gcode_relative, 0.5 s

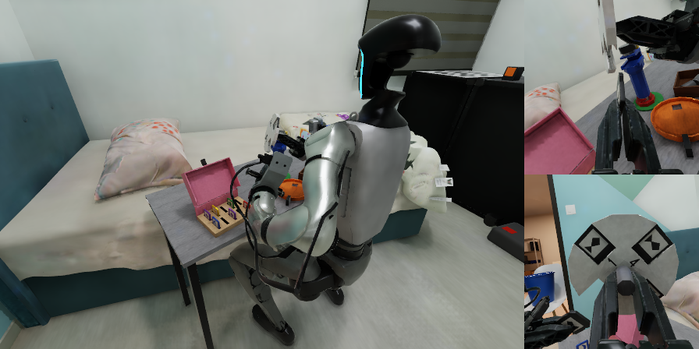R 234 69 325, 45 73 52, 88 -45 -14, 15. L 183 148 264, 75 -64 17, -53 -73 -42, 4. Camera -272 501 563, 70 -51 -49, -59 -81 0

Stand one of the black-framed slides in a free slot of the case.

T1 G91 G1 X0.0 Y0.0 Z0.0 A0.0 B0.0 C0.0 S0.0
T2 G91 G1 X10.1 Y15.9 Z-11.0 A18.9 B-0.7 C-8.2 S0.0
